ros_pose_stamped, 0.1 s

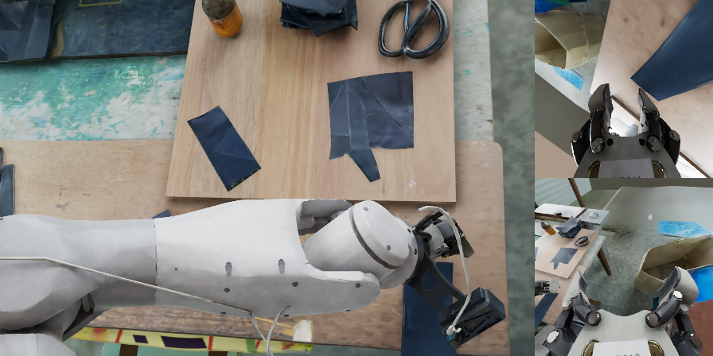R 453 -354 283, 93 23 -28, 24 -97 -1, 126. L 394 -10 23, 26 -40 -88, -47 75 -48, 44. Camera 165 5 885, 34 24 -91, 8 -97 -23
right_pose: {position: {x: 0.4528, y: -0.3541, z: 0.2832}, orientation: {x: -0.795, y: -0.095, z: -0.594, w: 0.077}}
right_gripper: {position: 0.1262}
left_pose: {position: {x: 0.3943, y: -0.0097, z: 0.0233}, orientation: {x: -0.269, y: 0.931, z: -0.234, w: 0.073}}
left_gripper: {position: 0.0443}

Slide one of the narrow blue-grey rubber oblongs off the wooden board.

left_pose: {position: {x: 0.3868, y: -0.0090, z: 0.0214}, orientation: {x: -0.269, y: 0.932, z: -0.232, w: 0.068}}
left_gripper: {position: 0.0446}
